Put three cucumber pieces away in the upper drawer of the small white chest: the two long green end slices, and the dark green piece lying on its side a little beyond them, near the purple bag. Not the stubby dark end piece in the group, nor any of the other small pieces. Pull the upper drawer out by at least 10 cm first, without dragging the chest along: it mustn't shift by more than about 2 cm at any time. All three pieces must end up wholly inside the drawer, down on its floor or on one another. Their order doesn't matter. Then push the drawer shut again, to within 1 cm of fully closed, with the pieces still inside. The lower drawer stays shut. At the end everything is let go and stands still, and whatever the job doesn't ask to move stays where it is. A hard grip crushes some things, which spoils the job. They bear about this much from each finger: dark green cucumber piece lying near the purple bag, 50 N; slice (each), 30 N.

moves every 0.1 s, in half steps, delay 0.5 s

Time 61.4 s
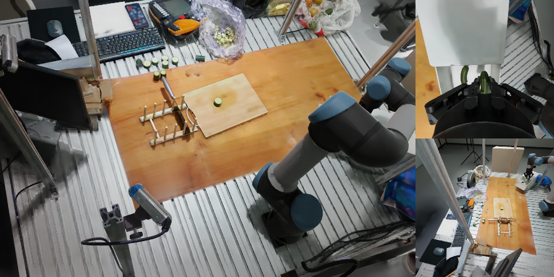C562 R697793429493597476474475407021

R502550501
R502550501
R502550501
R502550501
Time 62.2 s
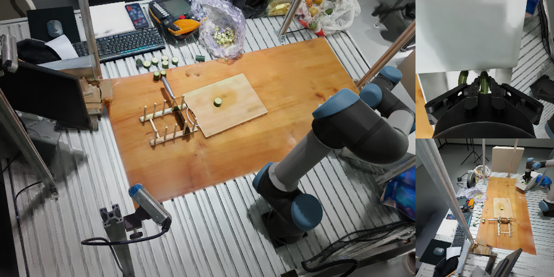C562 R697805429493597476474475407021

R502508501500500500513
R502504501500500500513
R502502501501500498512
hold
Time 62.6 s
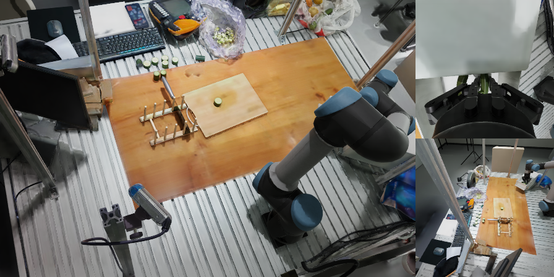C562 R697810429493597476474475407021

hold
hold
hold
hold
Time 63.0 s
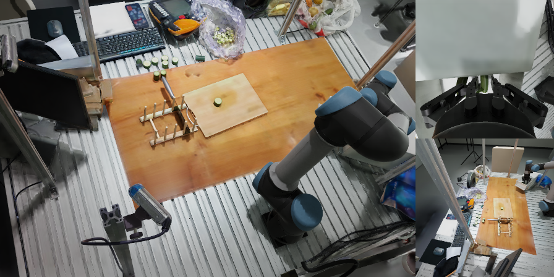C562 R697810429493597476474475407034

hold
hold
hold
R499486502
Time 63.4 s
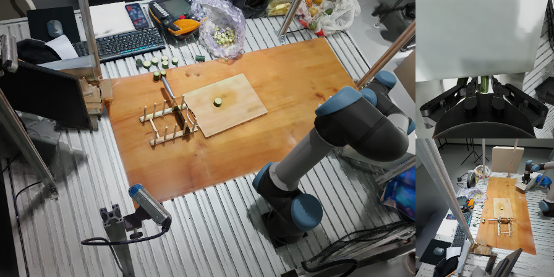C562 R697811429493597476474475407034

R499474502
R499464502
R499456502
R501452503
R501460503
R501460503
R501458503
R501454503
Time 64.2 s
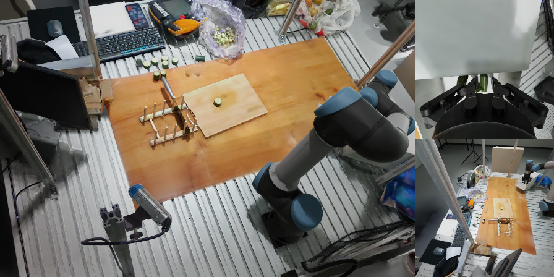C562 R697808429493597476474475407034

R501450503
R501448503
R501446503
R501446503
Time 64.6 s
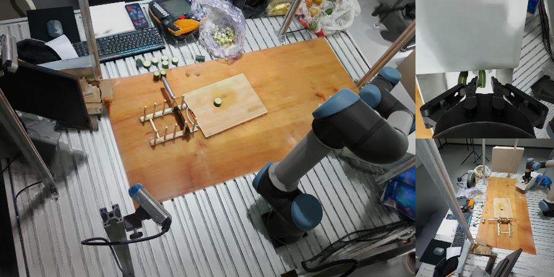C562 R697803429493597476474475407034

R501458503
R501458503
R501456503
R501452503
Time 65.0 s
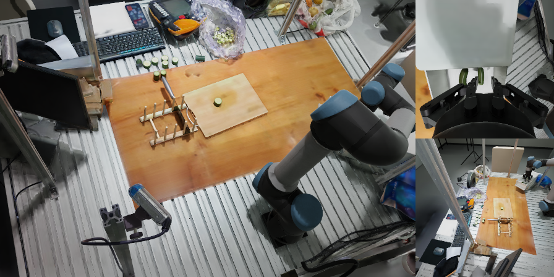C562 R697798429493597476474475407034

R501452503
R501462503
R501474503
R501484503
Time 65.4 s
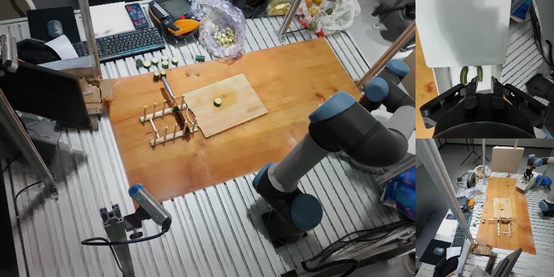C562 R697792429493597476474475407034

R501490503
R501494503
hold
hold
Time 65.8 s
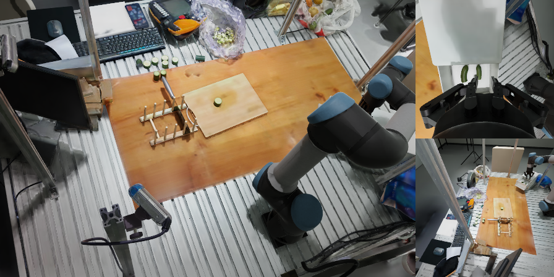C562 R697788429493597476474475407034

hold
hold
hold
hold
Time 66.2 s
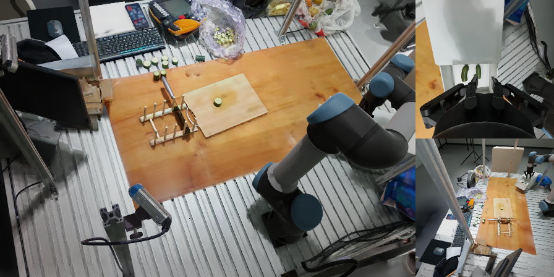C562 R697787429494597476474475407034

hold
hold
hold
hold
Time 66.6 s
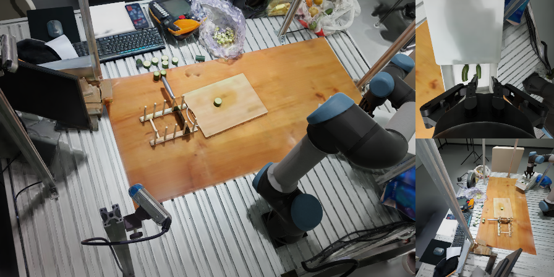C562 R697786429494597476474476407034

R497502514
R487502555501498498500
R469504616503494495500
R437506692507490492500
R392514768510486490500
R402512730509488492500
R348524773511486493500
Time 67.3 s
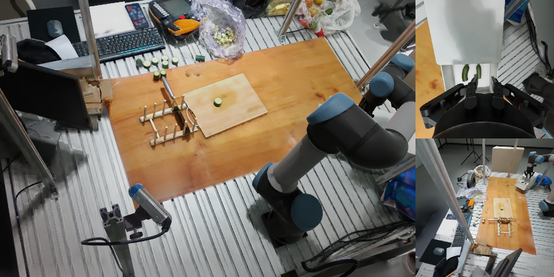C562 R697787430494597476474476407034

R378520704510490494500
R311534749513488493500
R345528688509490496500
R262546733514486496500
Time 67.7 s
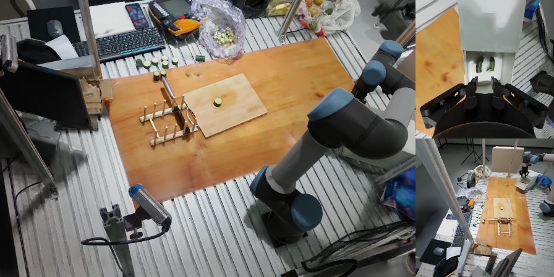C562 R689788454498598479478479405034

R307538678511490497500
R350530631508492498500
R273548657510490499500
R317538620507492499500
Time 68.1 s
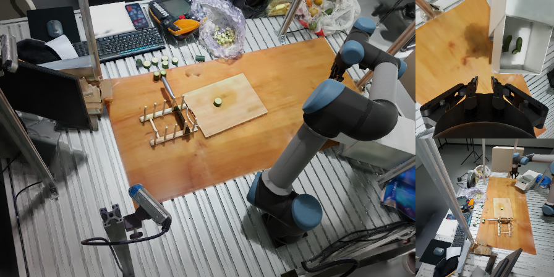C562 R671791481501599483482484403034

R210562655512488500500
R263552619511490501500
R317540585509492500500
R241558588510490503500
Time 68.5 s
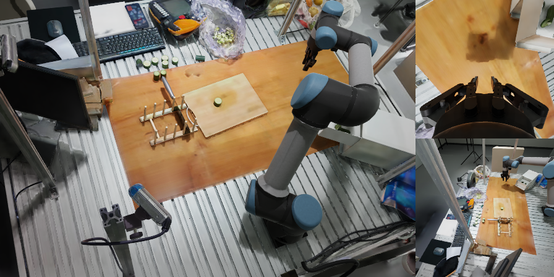C562 R649795502503599487486488402034

R296546564508492502500
R201570570510490503500
R260556550508492502500
R201572540509490505500
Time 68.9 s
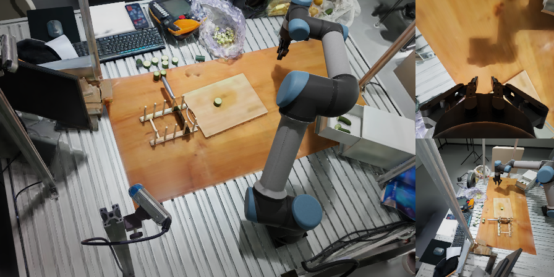C562 R620801518504600492490492401034

R270556524507492504500
R239564511507492504500
R246564499506492506500
R302550493504494505500
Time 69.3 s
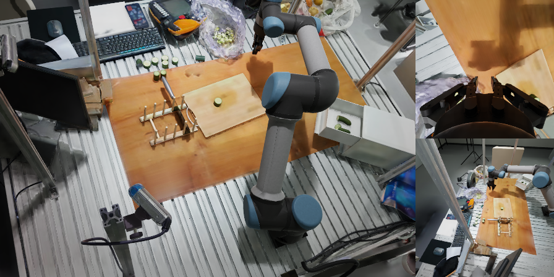C562 R591808526503600495494495400034

R342540491502496504500
R401526492
R440516496
R469510498
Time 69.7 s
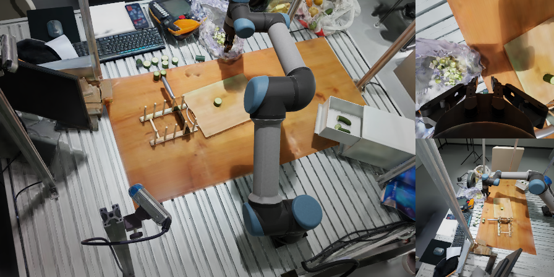C562 R561815529502600498498498400034

R485506498
R493504501
hold
hold
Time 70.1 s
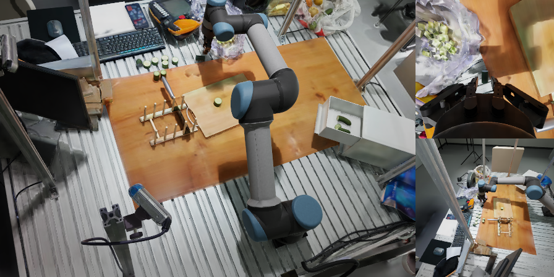C562 R543820528500600500500500400034

hold
hold
hold
hold
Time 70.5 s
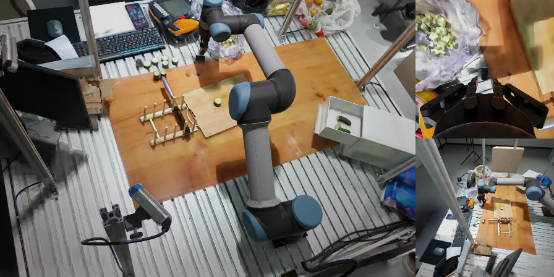C562 R541820528500600500500500400034

R501510498
R500522500
R500534500500498500500
R500544500
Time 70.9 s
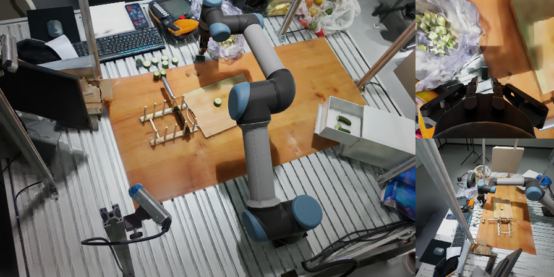C562 R541821528500600499500499400034

R501550498
R501546498
R501546498
R501548498
R501550498
R501552498
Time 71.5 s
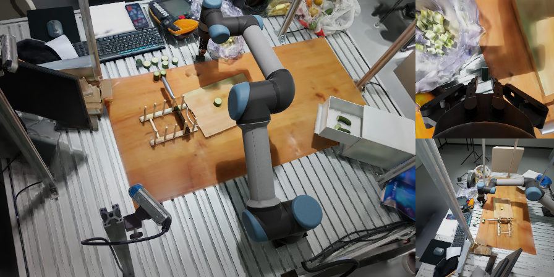C562 R541824528500600500500500400034

R501542498
R501532498
R501522498
R501514498
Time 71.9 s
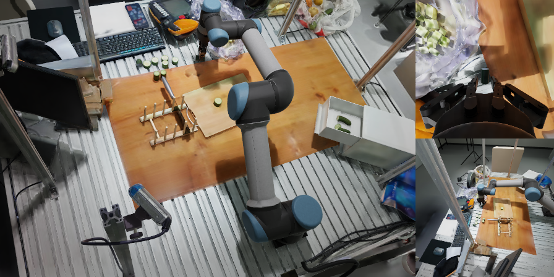C562 R541829528500600500500500400034

R501510498
R501504498500498500483
R500500500500500500483
R500498500500500500483
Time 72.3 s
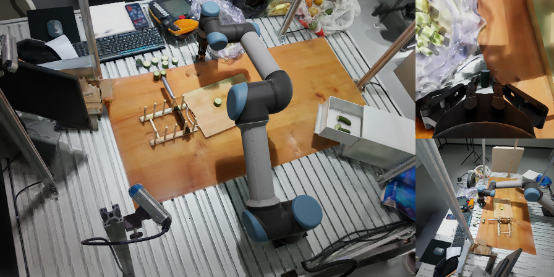C562 R541834528500600500500500400034

R500496500
R500496500500500500495
R500496500500500500495
R500496500500500500495
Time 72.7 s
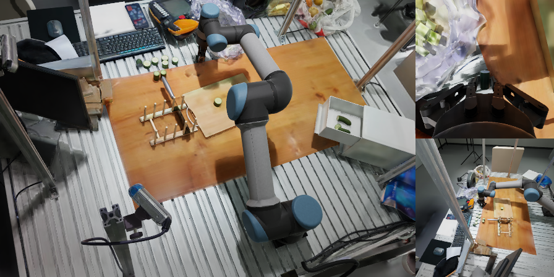C562 R541836528500600499501499400034

R500496500
R500496500
R499496502
R499496502
R499484502
R499472502
R499460502
R499456502
R499452502
R499450502
R499448502
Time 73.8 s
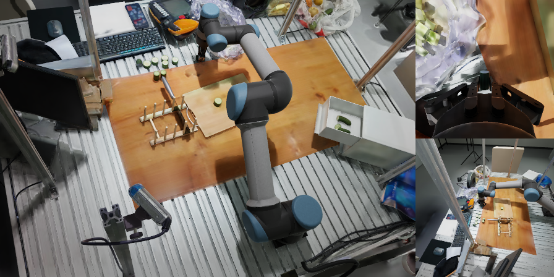C562 R541835528500600499501499400022

R501446503
R501444503
R501454503
R499454502
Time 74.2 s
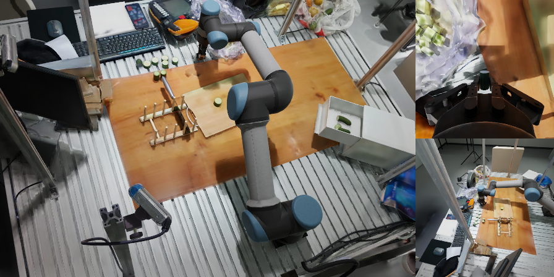C562 R541830528500600499501499400022

R499454502
R501456503
R501464503
R501474503
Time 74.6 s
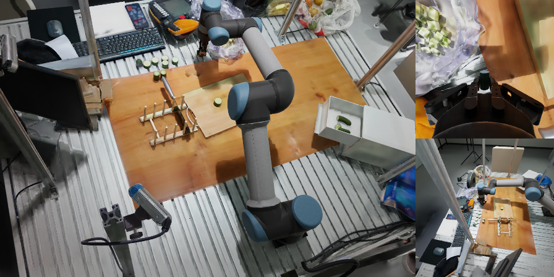C562 R541825528500600499501499400022

R501482503
R501488503
R499492502
R499496502
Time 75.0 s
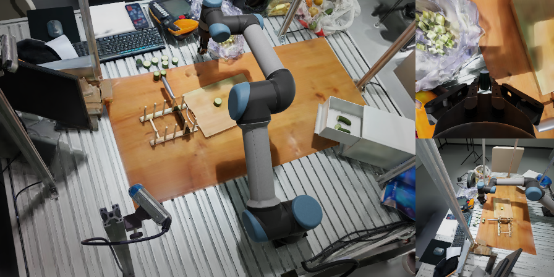C562 R541820528500600499501499400022

hold
hold
hold
hold
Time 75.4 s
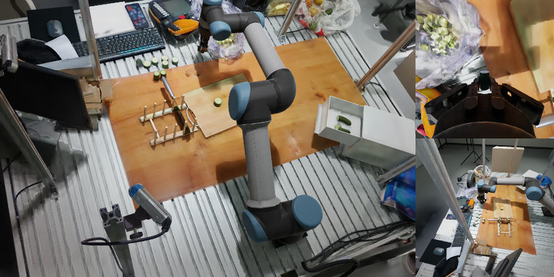C562 R541818528500600499501499400022

R514498503
R552484506500502500490
R613466511500504500490
R686442509500508500490
R762422499500510500490
R723434495500508500490
R772422475500510500490
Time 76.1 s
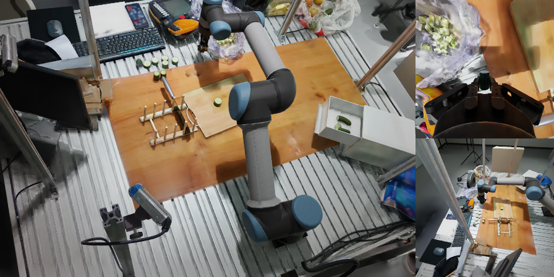C562 R542817528500600500501500400022

R703444475500508500490
R757430448500510500490
R699448454500508500490
R757436420500512500490
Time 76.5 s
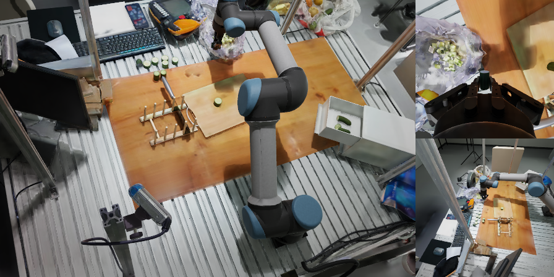C562 R564810530500600500498500400022

R700452431498510499490
R753440390498512499490
R695456408498510499490
R739448362500512500490
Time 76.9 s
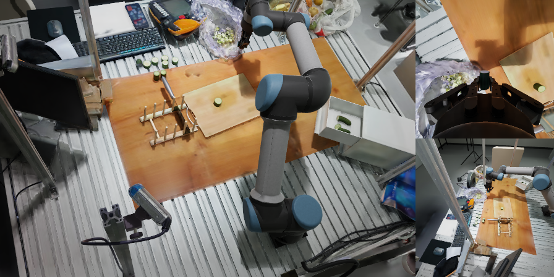C562 R592802526500600500494500400022

R681462387500508500490
R718458338500512500490
R663472370500508500490
R687470323500512500490
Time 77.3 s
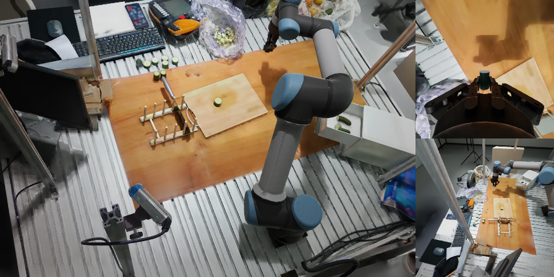C562 R619794516500600500490500401022

R696474284498514499490
R656482317497512501490
R651488289497512501490
R634496279499512502490
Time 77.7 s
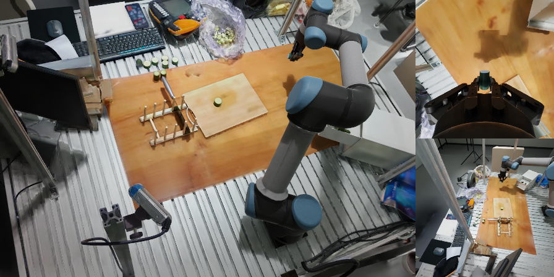C562 R644788501500600500486500401022

R599500324500510500490
R586506319500510500490
R569512330500510500490
R555516342500510500490
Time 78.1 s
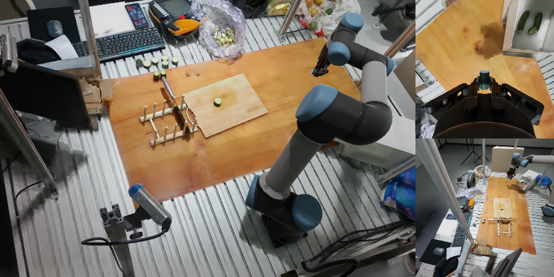C562 R665785479500600500481500402022

R540516373499508502490
R524514413
R513510448
R507508472
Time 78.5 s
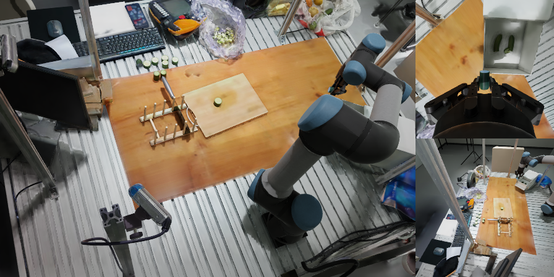C562 R678784457500600500476500403022

R502506485
R500506491
R498506495
R499506497
